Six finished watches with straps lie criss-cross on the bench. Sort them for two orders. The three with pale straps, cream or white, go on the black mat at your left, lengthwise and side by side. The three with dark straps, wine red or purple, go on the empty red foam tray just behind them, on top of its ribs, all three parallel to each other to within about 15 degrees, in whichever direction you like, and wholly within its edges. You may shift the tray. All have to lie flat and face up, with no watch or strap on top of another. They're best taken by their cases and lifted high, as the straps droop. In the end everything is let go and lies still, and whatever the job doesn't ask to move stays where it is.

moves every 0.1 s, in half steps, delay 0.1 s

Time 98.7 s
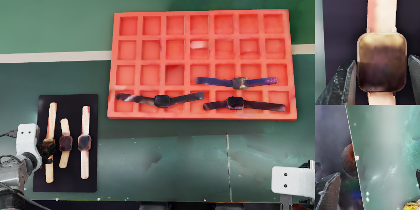C576 R558669245493600498512503599054e576608205 L400708271501591542600498503035e419640219

L491496498
L496496499
L497498498
hold
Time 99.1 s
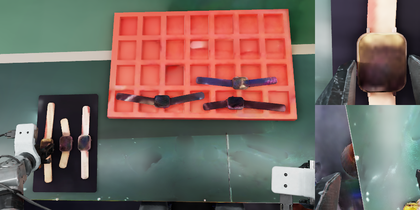C576 R558669245493600498512503599054e576608205 L399708271499591542600499504035e419640219

hold
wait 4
L502500501500500500516
L502500501500500500516
L500500500500500500514
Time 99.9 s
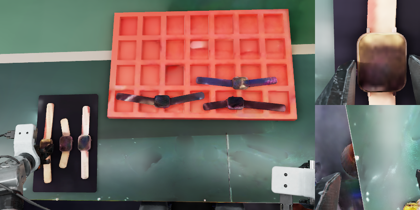C576 R558669245493600498512503599054e576608205 L399708271499591542600499504048e419640219

hold
hold
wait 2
L500488500
L500476500
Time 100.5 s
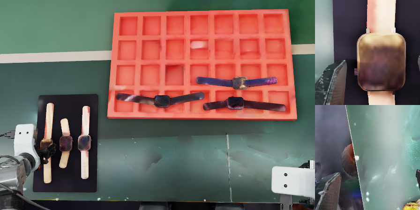C576 R558669245493600498512503599054e576608205 L399707271499591542600500504049e419638219

L503448500501500498508
L506430499500500497508
L507416500500500497505
L512416501
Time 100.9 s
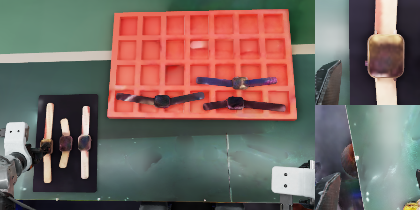C576 R558669245493600498512503599054e576608205 L397697270497591542600502504056e419633217

L510446500
L510478500
L507500500
L504500501
